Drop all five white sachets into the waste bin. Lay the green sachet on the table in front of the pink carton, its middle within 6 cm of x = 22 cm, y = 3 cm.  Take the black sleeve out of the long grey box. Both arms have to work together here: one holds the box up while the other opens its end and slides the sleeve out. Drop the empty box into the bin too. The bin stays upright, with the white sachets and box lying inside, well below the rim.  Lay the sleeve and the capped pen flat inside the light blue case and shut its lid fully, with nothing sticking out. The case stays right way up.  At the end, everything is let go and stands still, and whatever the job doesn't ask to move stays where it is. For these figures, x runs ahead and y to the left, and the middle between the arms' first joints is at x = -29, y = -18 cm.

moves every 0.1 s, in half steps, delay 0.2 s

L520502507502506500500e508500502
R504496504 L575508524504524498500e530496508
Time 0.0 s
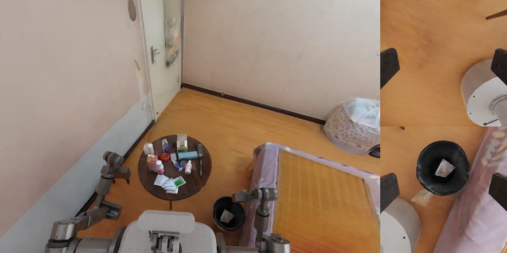C547 R597810368499596527600501500094e611796303 L391810397502600499600498495094e381782342

R504496504 L648516541508544494500e559492515
R502498502 L712514543514560491500e581488518
L756508531517568489500e597482517
R504498502 L775498510521572489500e605476515
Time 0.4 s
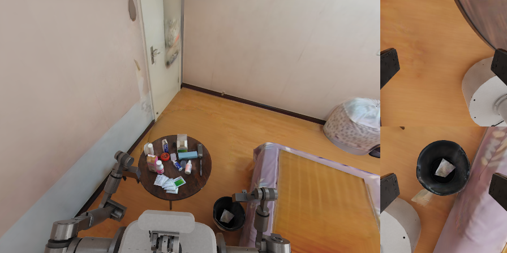C547 R597811368499596527600501500094e611796303 L414813404505600503596496472094e390781345

L770490487521570489500e601472511
L737482468521562489500e590470508
L680480463518548493500e570476503
L607486475510528498500e544482502
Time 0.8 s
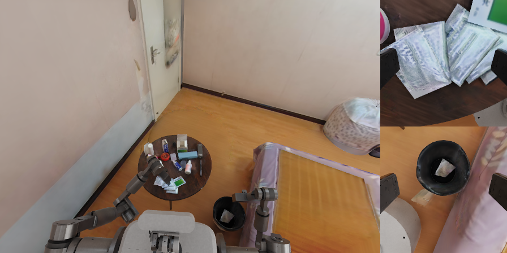C547 R597810368499596527600501500094e611796303 L471812404518598513569497427094e411776348

L538494490504510498500e514494501
L504498498
L496502502
L496500500
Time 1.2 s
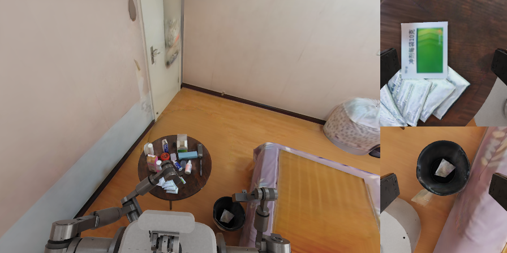C547 R597810368499596527600501500094e611796303 L493809399524596515554499416094e421773348

hold
hold
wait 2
R500500500500500500460 L498508506
R498500500500500500460 L499514512
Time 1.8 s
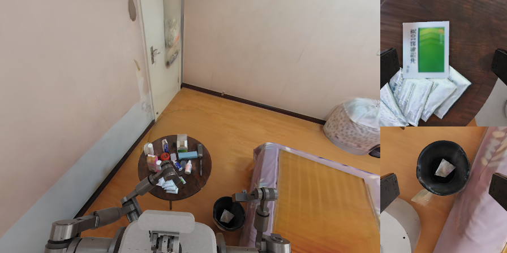C547 R597810368499596527600501500094e611796303 L492809399524596515554499416094e420773348

R498500500500500500465 L497516512e471488523
R500500500500500500481 L497514512e465484530
R500500500500500500493 L495512512
Re516496499 L497510510
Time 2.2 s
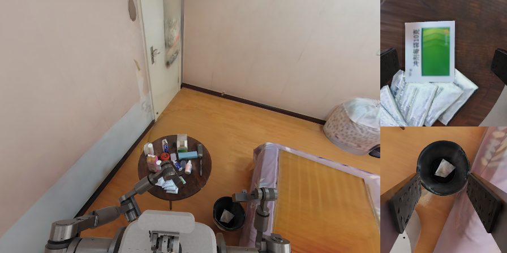C547 R597810368499596527600501500044e611796303 L492812402524596515554500416094e417772350

Re520496499 L498508506
L498506506500498502491e485488515
L498506506500500502491e483486517
L498506508
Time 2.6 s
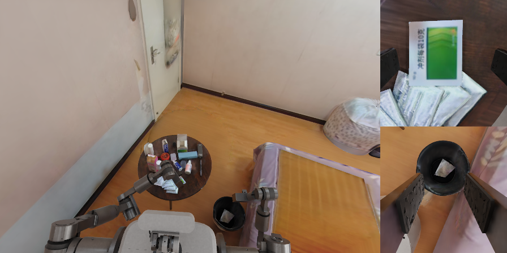C547 R597810368499596527600501500040e613795303 L491814404524596515554500416091e414771352

L498506506
L498506504
Re518496499 L498506504
Re520494499 L500504504
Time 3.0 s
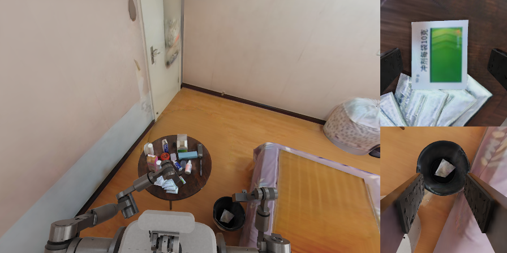C547 R597810368499596527600501499040e613795303 L491816405523596515554500416086e413769354

L500504504e488494509
L500504504e488494509
L498504504
L498504502
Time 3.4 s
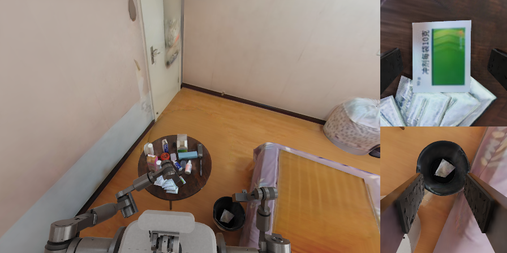C547 R597810368499596527600501500040e615795303 L491817406523596515554500416086e412769355

L498504502
L500502504
Re518494499 L500502504
Re520494501 L500504502
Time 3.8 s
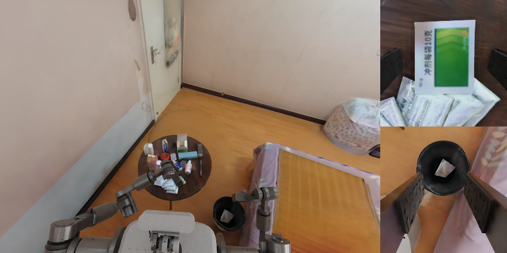C547 R597810368499596527600501500040e616794303 L490818407523596515554501416086e411769355

L498504502
L498504502
L500502504
L500502502
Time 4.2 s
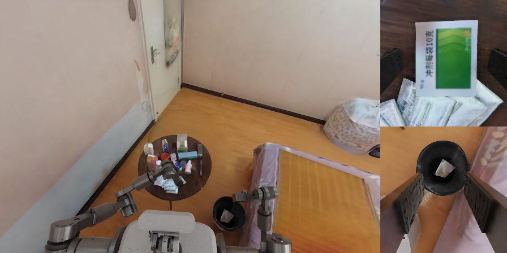C547 R597810368499596527600501500040e618794303 L490818407523596516554501416086e411769355

hold
hold
hold
hold
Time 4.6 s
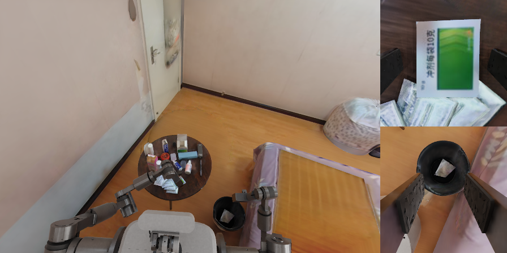C547 R597810368499596527600501500040e618794303 L490819407523596515554501416086e411769355

L502510500
L504520500
L502514498
L500504498500498500495
L500500500500498500495
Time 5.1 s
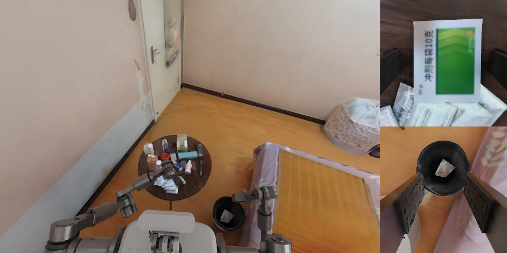C547 R597810368499596527600501499040e618794303 L491821407523596515554500416086e411769355

L500500500500500500494
L500500500500500500494
L500500500500500500494
L500500500500500500494
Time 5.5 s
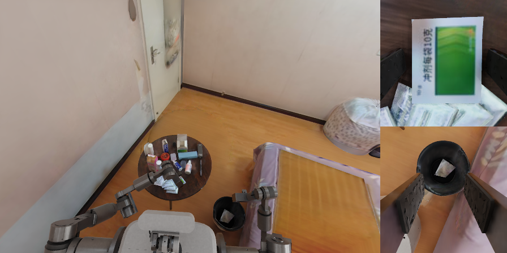C547 R597810368499596527600501499040e618794303 L491822407523596515554500416079e411769354

L500500500500500500494
L500500500500500500494
L500500500500500500494
L500500500500500500494
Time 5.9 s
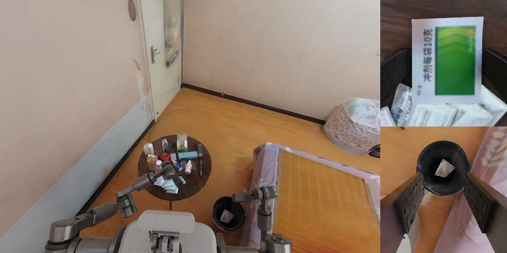C547 R597810368499596527600501499040e618794303 L491822407523596515554500416071e411769354

L500500500500500500494
L500500500500500500495
L500500500500500500495
L500488500500500500507
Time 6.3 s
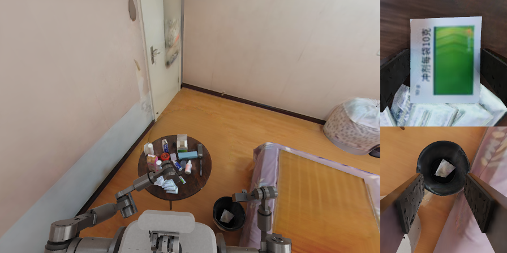C547 R597810368499596527600501499040e618794303 L491822407523596515554500416068e411769355

L500476500
L500474500
L500472500
L500472500
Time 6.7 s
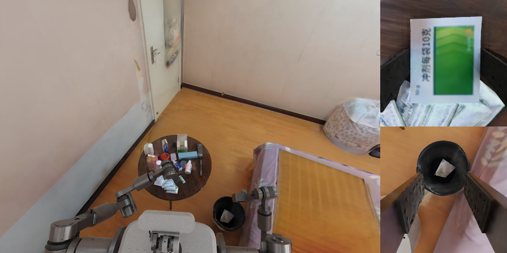C547 R597810368499596527600501499040e618794303 L490820407523596516554501416068e411769355

L502472502
L502476502
L500488500
hold
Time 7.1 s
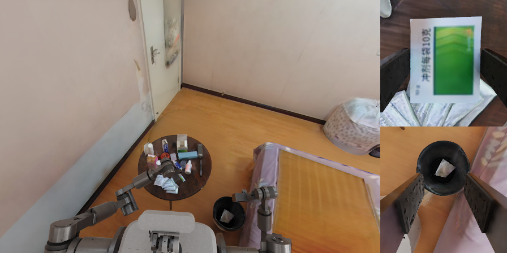C547 R597810368499596527600501499040e618794303 L490813408522596516554501416068e412766357

hold
hold
L484502497498498500500e488506499
L433506489492492502500e460518496
L375508478486486507500e425528492
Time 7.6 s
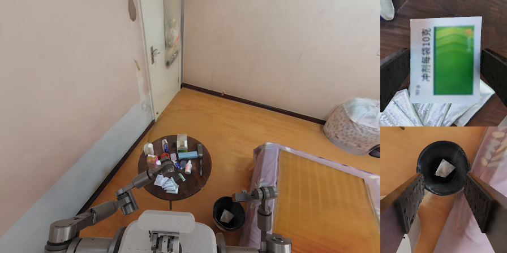C547 R597810368499596527600501499040e618794303 L490812407523596516554501416068e410766357

L326508467485482511500e395534487
L293500454483480513500e377534478
L279492445485480515500e368528473
L285482439489482519500e372520466
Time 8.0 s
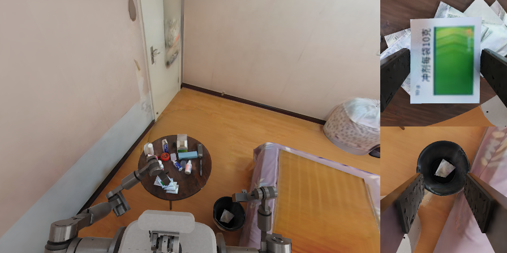C547 R597810368499596527600501499040e618794303 L461812402516598508563496423068e394771355

L307478440491486518500e388510468
L349478449495490514500e412504470
L410486466498494510500e447502481
L467496488e480500493
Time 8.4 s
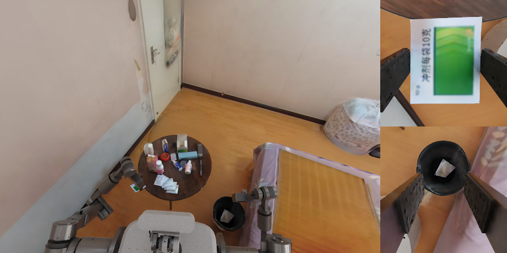C547 R597810368499596527600501499040e618794303 L417808389503600501573498432068e370775349

L494500498
hold
hold
hold
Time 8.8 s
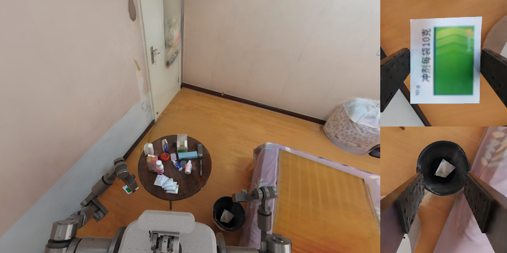C547 R597810368499596527600501499040e618794304 L409807387500600501574501433068e364775347

R492502506500498502500e496500502
R467506528502494504500e482502509
R434512551506486508500e465504518
R399516571509478514500e447506525
R366518587509474516500e432504533
R339516596513472517500e420500540
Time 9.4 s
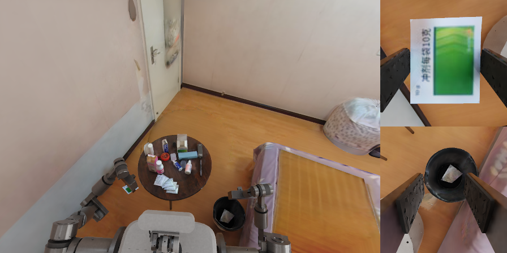C547 R587812376493595530600506507040e613794306 L409807387500600501574501433068e364775347

R313514599517468517500e410498539
R288510593517466517500e400492541
R270502584519464517500e394486541
R261494570523464515500e392480535
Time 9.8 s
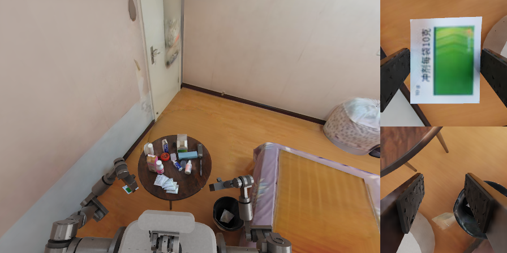C547 R550816397473590535594516531040e595794314 L409807387500600501574501433068e364775347

R260490554525466511500e393474531
R266486538524466509500e397470527
R279482521524468507500e401466521
R294480506524472505500e409466515
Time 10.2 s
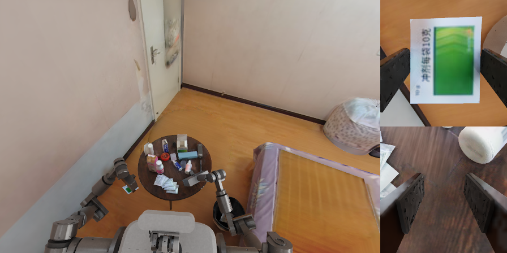C547 R500816411455580540580517557040e573789321 L409807387500600501574500433068e364775347

R318478495524474505500e420468508
R347478490522478503500e432470505
R379484486518484501500e446474503
R413486488514488501500e462482500
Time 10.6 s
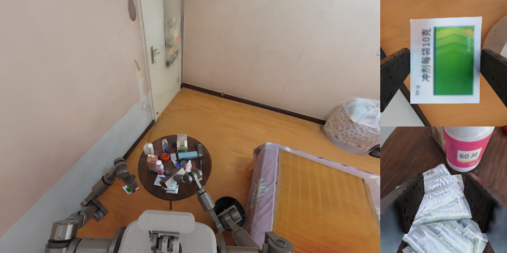C547 R458812413443570543566508575040e554783324 L409807387500600501574500433068e364775347

R452490492508492500500e478490499
R482496497e492496500
hold
hold
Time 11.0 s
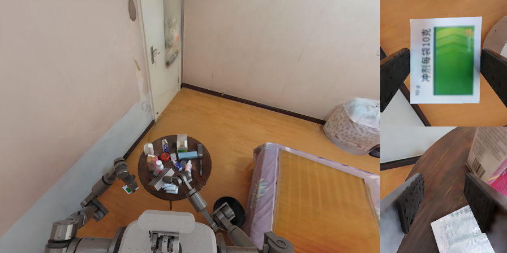C547 R442809410439566544560502580040e546779324 L409807387500600501574500433068e364775347

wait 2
R500508508504500506500
R499518516506500510500
R501524518506502510500
R499520518506502510500e528510509
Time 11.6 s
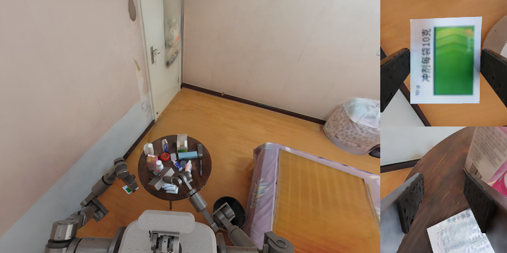C547 R441809412438564546560500580040e547779324 L409807387500600501574500433068e364775347

R501514512504500506500e529502517
R502514510504500504500
R500522508
R502528506502500504500
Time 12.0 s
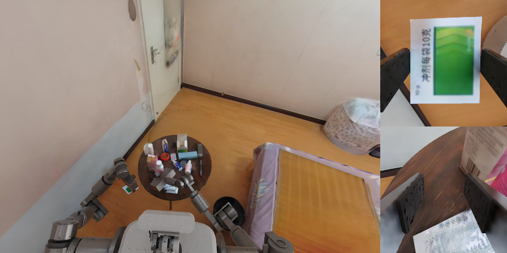C547 R442814415435558549560501580040e552781325 L409807387500600501574500433068e364775347

R502526508504500504500e518504505
R502524506502500504500e518502509
R512512497498500496500
R521502489491500488500
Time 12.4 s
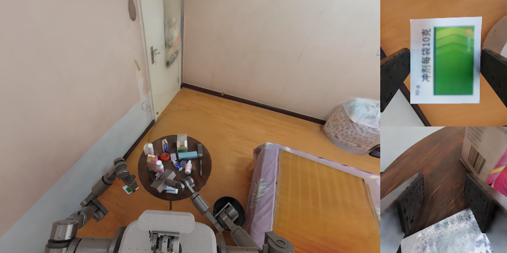C547 R441820416433555550560501580040e554783325 L409807387500600501574500433068e364775347

R523500487489498485500
R525502487491498484500
R514500493496498492500e515490521
R514500493494500492500e517486525
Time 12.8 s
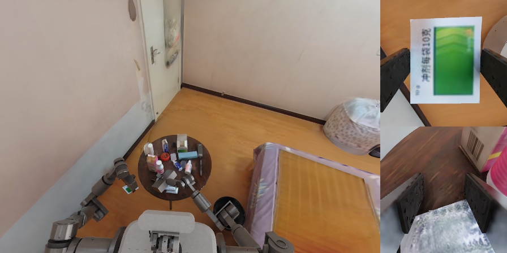C547 R445821414437563546559501581040e555781327 L409807387500600501574500433068e364775347

R523502489491500486500
R525502487491498486500
R525500487491498486500
R525500487489498487500
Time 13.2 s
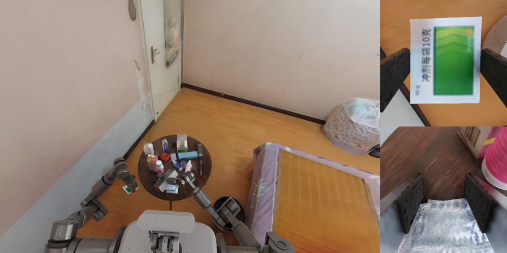C547 R449821411442570542559501581040e557779332 L409807387500600501574500433068e364775347

R525502487489498487500
R525502487489498487500
R525502487489498487500
R514500493496500492500
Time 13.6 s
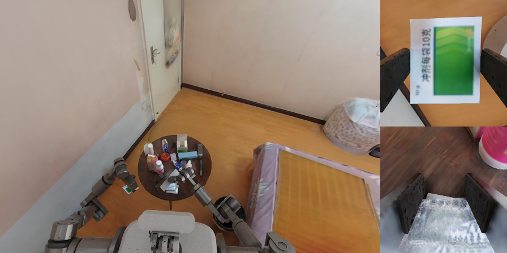C547 R454821409448578536557500582040e557776335 L409807387500600501574500433068e364775347

R514500491496500492500
R521502487491498486500
R523500487489498485500
R525500487489500487500
